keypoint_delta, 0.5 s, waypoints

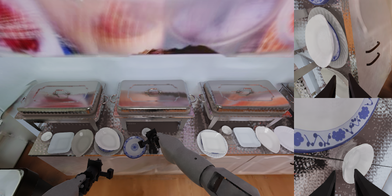R 19 948 475, -30 80 52, -39 -60 70, 26. L -271 869 271, 4 74 68, -16 67 -72, 18. Base. Camera 980, 0 75 66, 100 0 0

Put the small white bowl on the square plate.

R497509505500499501504505495 L500499500500505496502499503 B500500500
